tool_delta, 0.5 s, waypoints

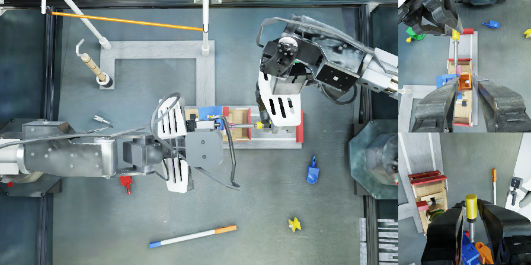R 120 630 70, 1 88 -47, 4 -47 -88, 14. L 14 585 40, 69 70 16, 10 13 -99, 14. Camera 857, -2 100 8, 100 2 0

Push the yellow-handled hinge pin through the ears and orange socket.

R500500500500500500486 L500492501500500500486
